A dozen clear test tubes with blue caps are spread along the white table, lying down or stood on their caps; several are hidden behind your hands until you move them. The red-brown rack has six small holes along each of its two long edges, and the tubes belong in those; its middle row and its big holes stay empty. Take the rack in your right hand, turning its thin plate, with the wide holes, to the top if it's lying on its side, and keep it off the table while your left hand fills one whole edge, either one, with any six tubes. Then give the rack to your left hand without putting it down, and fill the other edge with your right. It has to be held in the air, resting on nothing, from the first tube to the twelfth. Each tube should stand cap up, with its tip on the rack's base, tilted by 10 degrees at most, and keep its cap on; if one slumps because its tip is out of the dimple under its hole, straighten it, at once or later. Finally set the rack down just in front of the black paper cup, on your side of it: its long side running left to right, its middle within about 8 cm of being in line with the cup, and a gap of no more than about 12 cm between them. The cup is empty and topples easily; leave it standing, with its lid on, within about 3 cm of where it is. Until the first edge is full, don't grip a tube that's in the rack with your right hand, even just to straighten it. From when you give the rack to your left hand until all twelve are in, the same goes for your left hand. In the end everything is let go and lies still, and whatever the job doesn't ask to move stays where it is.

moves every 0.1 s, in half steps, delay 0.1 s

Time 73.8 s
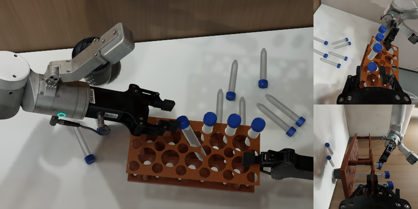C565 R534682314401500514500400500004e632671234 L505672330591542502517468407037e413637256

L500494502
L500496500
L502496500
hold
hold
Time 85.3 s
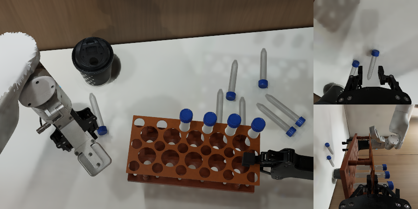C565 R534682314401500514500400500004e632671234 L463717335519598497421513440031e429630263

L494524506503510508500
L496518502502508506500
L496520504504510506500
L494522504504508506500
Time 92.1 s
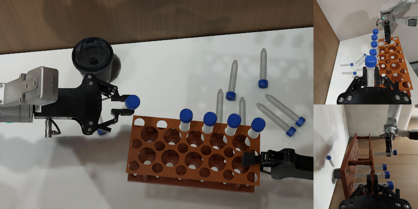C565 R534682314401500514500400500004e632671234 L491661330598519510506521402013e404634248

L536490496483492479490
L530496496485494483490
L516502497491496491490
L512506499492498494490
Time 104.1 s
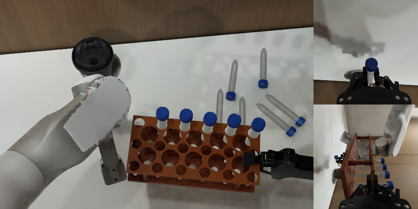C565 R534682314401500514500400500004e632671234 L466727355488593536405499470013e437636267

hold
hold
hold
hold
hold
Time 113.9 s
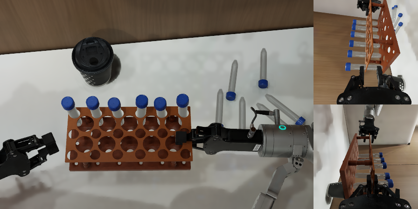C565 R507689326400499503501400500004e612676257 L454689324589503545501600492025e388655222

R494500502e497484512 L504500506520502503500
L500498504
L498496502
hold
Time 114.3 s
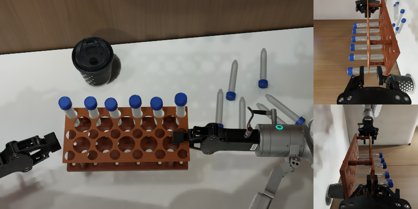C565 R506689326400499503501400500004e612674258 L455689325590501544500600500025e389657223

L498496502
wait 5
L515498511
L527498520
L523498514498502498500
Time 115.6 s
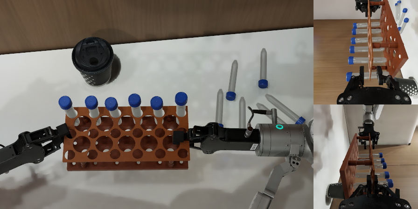C565 R506689326400499503501400500004e612674258 L460688329590501545499600500025e390658227

L512502503
L512502503
L514502505
L516500505
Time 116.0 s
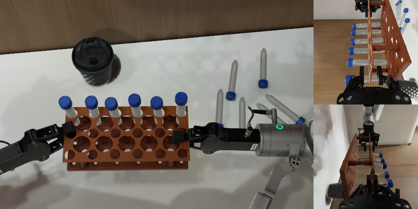C565 R506689326400499503501400500004e612674258 L462689330590501545499600500025e391658228

L516500507
L510500503500500500475
L504502500500500500475
L500502500500500500486
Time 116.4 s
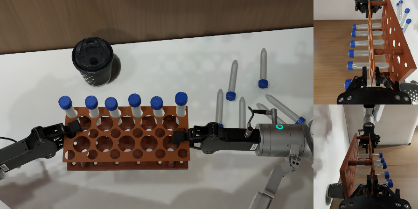C565 R506688326400499503501400500004e612674258 L465689331590501544499600500004e391658229

hold
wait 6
R502502500500498500523
R502502500500498500523
R498500500500500500518
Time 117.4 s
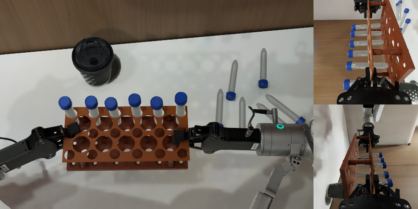C565 R506689326400499503501400500023e612674258 L464689331590501544499600500004e391658229

hold
hold
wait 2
R528502500
R558500498
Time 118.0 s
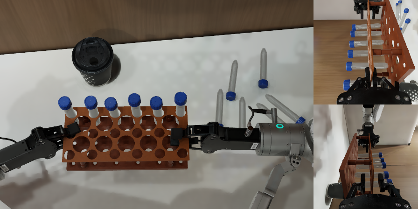C565 R507688326400499502501400500026e613674258 L464689331590501544499600500004e391658229

R574502505501502488500
R572502505499502480500
R557500514502504472500
R547510521500504464500e524438504
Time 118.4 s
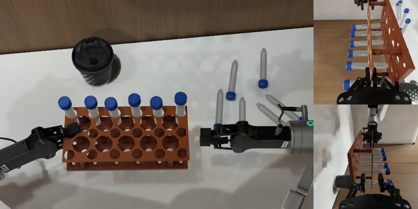C565 R520689326400509503491400500026e618669255 L464689331590501544499600500004e391658229

R534514528500504462500e509440515
R530522536503504460500
R522526537502504462500
R516526537500504462500
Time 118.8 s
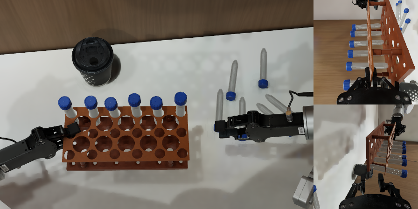C565 R527694332407537506463407501026e620659258 L464689331590501544499600500004e391658229

R512530537500504462500
R510530537500504462500
R508532535500504462500
R506532536502504462500
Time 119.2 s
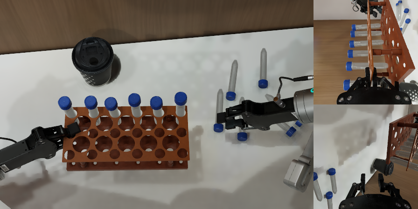C565 R530702339422561508439421503026e615652264 L464689331590501544499600500004e391658229

R504534534500504462500
R504536532500504462500
R504536532500504462500
R504538530500504462500
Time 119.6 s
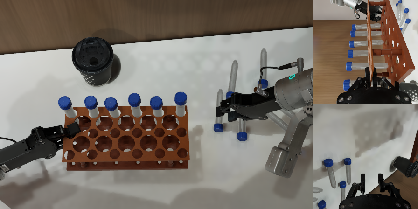C565 R532711347445583511417445505026e604647271 L465689331590501544499600500004e391658229

R502540528500504462500
R500542526500504462500
R499524516499502480500
R497520510499502482500
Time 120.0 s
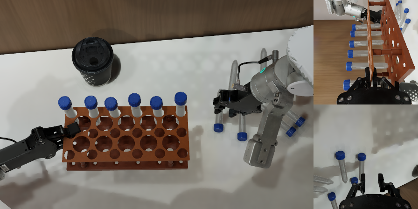C565 R533718352465593512407464507026e593645276 L465689331590501544499600500004e391658229

R505528512500504476500
R495528510499502478500
R502518506501502488500
R500518502501502488500
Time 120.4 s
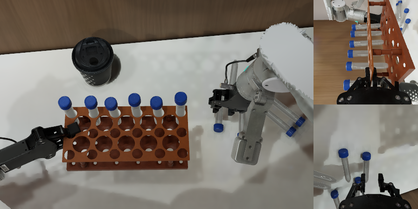C565 R533722354479597512403478509026e583645278 L465689331590501544499600500004e391658229

R502520502499502486500
R498520500499500488500
R502518500499500488500
R502518500499502488500
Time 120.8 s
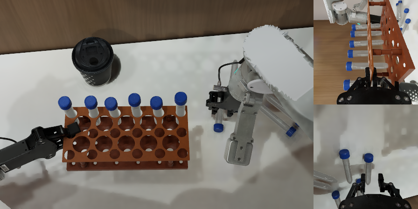C565 R533725355487598512401486510026e579646279 L465689331590501544499600500004e391658229

R500518500499502488500
R500516500501502492500
R500510500
R502504500e494492502
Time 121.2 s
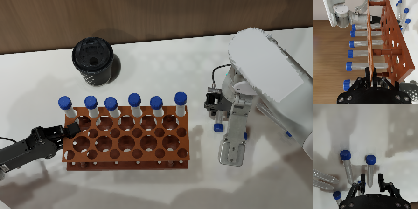C565 R533728355494599513401493511026e574647279 L465689331590501544499600500004e391658229

Re494492502
hold
hold
hold
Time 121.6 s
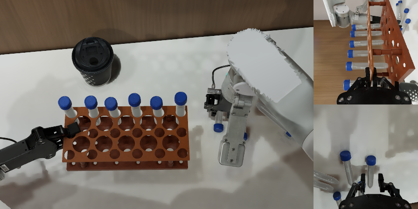C565 R533728355494599513401493511026e574646279 L465689331590501544499600500004e391658229

hold
hold
hold
hold
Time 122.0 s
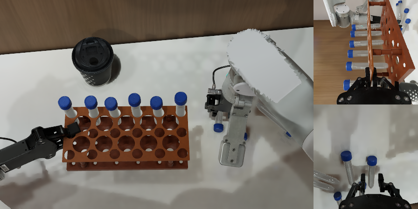C565 R534728355494599512401493511026e574646279 L465689331590501544499600500004e391658229

hold
R498512502
R496526506500504500500
R498538502
R498540500
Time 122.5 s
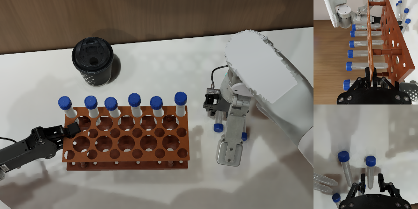C565 R533731356494599513401492513026e572648279 L465689331590501544499600500004e391658229

R500532498
R500526496
R502516498498500498474
R502510496498500498474
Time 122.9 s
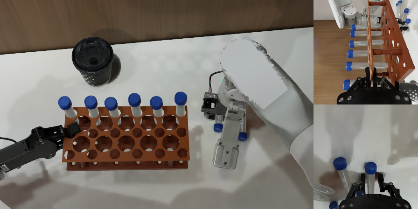C565 R533736356494599513401493513015e570651279 L465689331590501544499600500004e391658229

R500506496500500500486
R502504496500500500488
R502504496498498500488
R502504498498498500488
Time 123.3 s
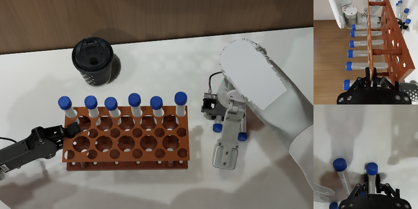C565 R533736356494599513401493513013e569651279 L465689331590501544499600500004e391658229

R500490498
R500476498
R500450502
R502430506
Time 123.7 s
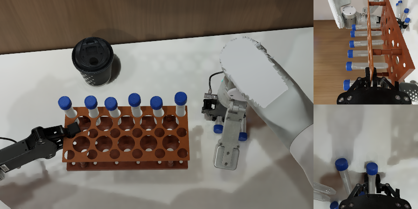C565 R533732355495599511401494513013e570649279 L465689331590501544499600500004e391658229

R500452506
R500480504
R500496500
R502496502
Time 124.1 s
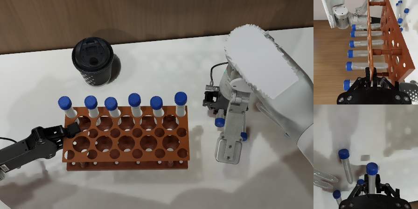C565 R533727356495599512401493512013e572646280 L465689331590501544499600500004e391658229

R502496504
R502496504
R500496502
R498496500
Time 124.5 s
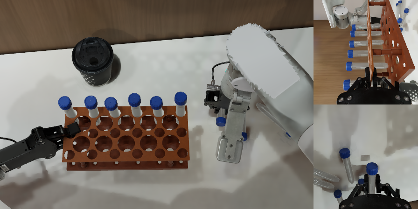C565 R533727356495599512401493513013e572646280 L465689331590501544499600500004e391658229

hold
hold
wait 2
R500472496497512510490
R498444494493522522490
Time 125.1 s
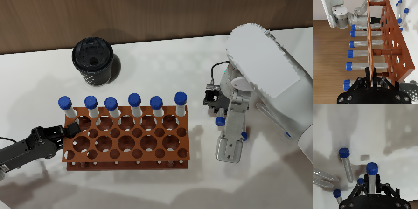C565 R532725355492599511402490516013e574645279 L465689331590501544499600500004e391658229

R501430492492526526490
R499432486492526526490
R497434480492524528490
R495436478492524528490e561460482
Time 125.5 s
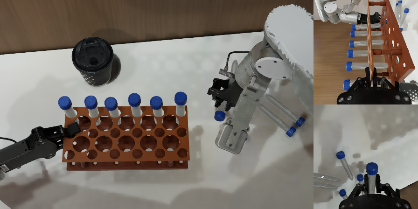C565 R532711352475596508410473535013e585639277 L465689331590501544499600500004e391658229

R494440472490524525490e559458480
R496440470493524522490
R490444467492526524490
R482442465492526528490
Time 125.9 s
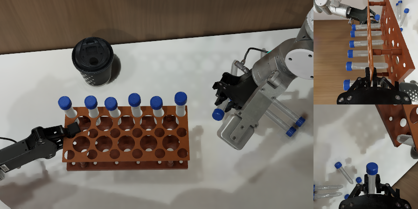C565 R530700347461592508423462551013e596634274 L465689331590501544499600500004e391658229

R480444463492524528490
R478446463492524526490
R474450462492524526490e546486469
R470452462492524526490e544488469
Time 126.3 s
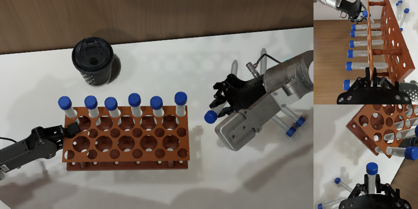C565 R524687338443581512445451568013e609632267 L465689331590501544499600500004e391658229

R470456462490524525490
R466456460490524525490
R464458462492524526490
R462458462492524526490
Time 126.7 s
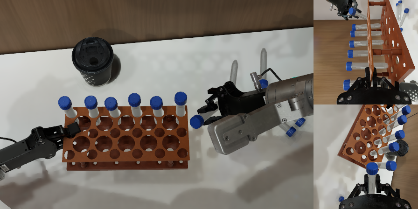C565 R517678331431570519469448580013e617632261 L465689331590501544499600500004e391658229

R460462461490524525490
R456464461490524525490
R454470463490524525490
R452472463492524526490
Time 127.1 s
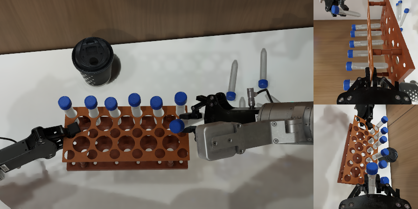C565 R507669324423557529495450586013e621634257 L465689331590501544499600500004e391658229

R450476465490522525490
R446478465490522525490
R444482468490524525490e491536513
R440484466490522525490e483538523
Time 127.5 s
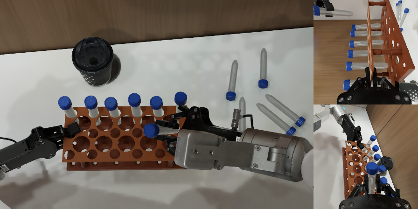C565 R497662318420544541521456587013e621639258 L465689331590501544499600500004e391658229

R438490468488522525490
R436492472488522523490
R431498476490522523490
R431500482490522525490
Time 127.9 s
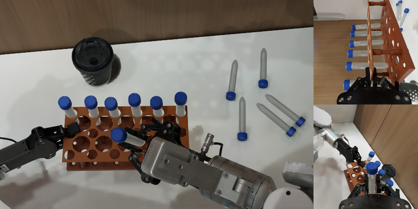C565 R486659315421533552542467585013e615645263 L465689331590501544499600500004e391658229

R429508485488522525490
R430512492488522525490
R456512493493512516490e449546521
R466518502493510512490e455548513
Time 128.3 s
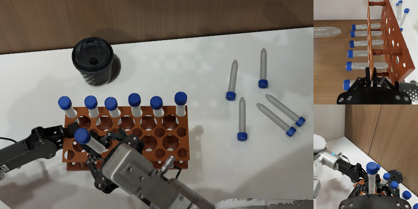C565 R472660312425522562560482578013e600654272 L465689331590501544499600500004e391658229

R465518514495516516490
R459522507493514516490
R478518503495506508490
R486516505498506506490
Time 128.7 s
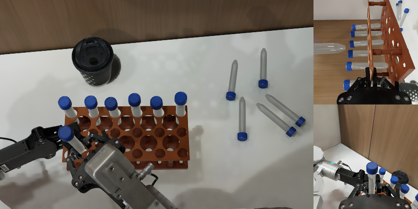C565 R466662315429517568568490573013e592661274 L465689331590501544499600500004e391658229

R487516511495508508490
R484520507495506508490
R489514509498506506490
R490516507498506504490
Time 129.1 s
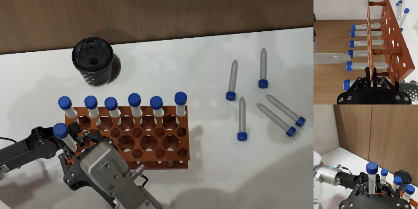C565 R463664317432515572572496569013e588665274 L465689331590501544499600500004e391658229

R490512507498506506490
R490514505498506506490
R492514505498506504490
R494510502
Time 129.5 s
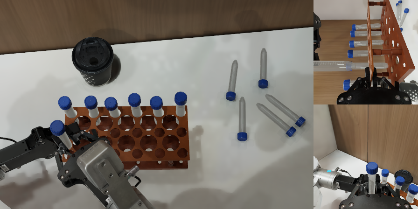C565 R462665319434513574575499566013e585667274 L465689331590501544499600500004e391658229

R498506500
hold
hold
hold
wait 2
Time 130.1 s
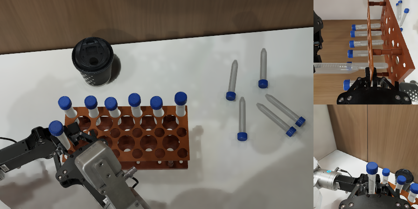C565 R461666319435513575575500566013e584668274 L465689331590501544499600500004e391658229

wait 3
R502508498
R504518494
R504532496
R502540500
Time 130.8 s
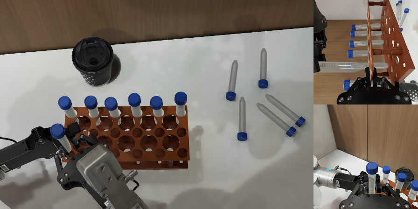C565 R462669318435513575575500566013e584669274 L465689331590501544499600500004e391658229

R502544500
R502540500
R502528502
R502520502
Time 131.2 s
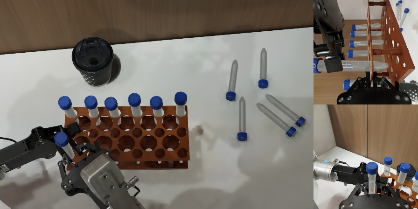C565 R462677318435513575575500566013e584672273 L465689331590501544499600500004e391658229

R502518502
R502520500
R502516502
R502514502
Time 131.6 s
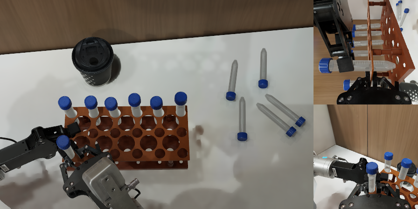C565 R462680318435513575575500566013e585673272 L465689331590501544499600500004e391658229

R502514502
R502516500
R502510500e502512494
R502506500500500500514e502510494
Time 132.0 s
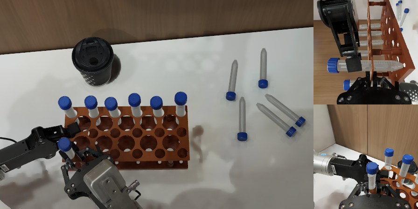C565 R462682318435513575575500566013e585674271 L465689331590501544499600500004e391658229

R502502502500500500514
R502500502500500500512
hold
hold
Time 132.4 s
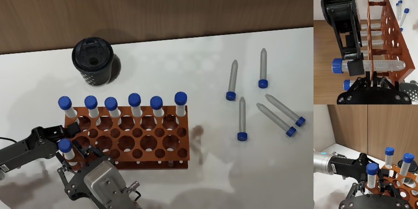C565 R462683318435513575575500566026e586675271 L465689331590501544499600500004e391658229

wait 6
R517500479
R535500458
R545498453503488488500
R547490455507478478500
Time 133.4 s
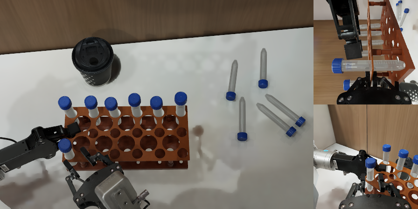C565 R466682313434514573574499567026e590674270 L465689331590501544499600500004e391658229

R558480470510476477500
R560486474510474475500
R567488488512476475500
R568490494512476475500
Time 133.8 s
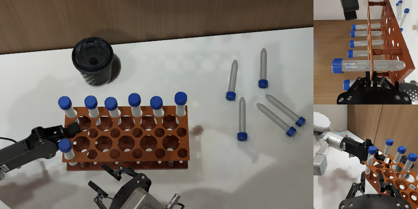C565 R477681306424523561558483579026e608664265 L465689331590501544499600500004e391658229

R572492505512476475500
R572494509512476475500e568458446
R571498517512476475500e555466447
R569498520510476477500
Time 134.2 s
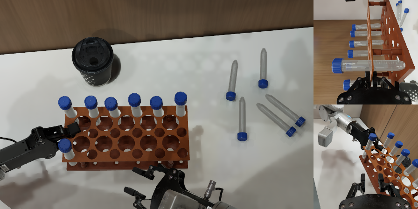C565 R491680304418534546536468587026e623653256 L465689331590501544499600500004e391658229

R570500529510478475500
R568500530512478475500
R566502534512478477500
R564504536512476477500
